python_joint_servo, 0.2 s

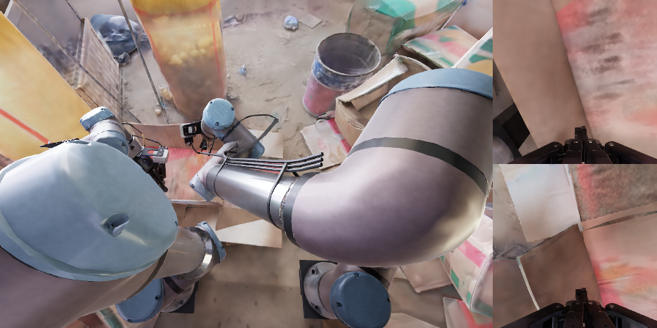R joints -37 -114 -113 -17 85 -20, 510 179 270, 34 32 -89, -92 33 -23, 0. L joints -51 -91 -129 -77 89 148, 299 317 250, -34 -32 -89, 91 -33 -23, 1. Camera 82 0 945, 42 3 -91, 3 -100 -1
right.servo_j([-0.640, -1.985, -1.971, -0.293, 1.486, -0.349])
right.gripper.move(0.000)
left.servo_j([-0.883, -1.580, -2.254, -1.351, 1.547, 2.579])
left.gripper.move(0.001)

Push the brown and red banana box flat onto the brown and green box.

right.servo_j([-0.665, -2.034, -1.944, -0.268, 1.497, -0.370])
left.servo_j([-0.846, -1.550, -2.311, -1.328, 1.565, 2.612])
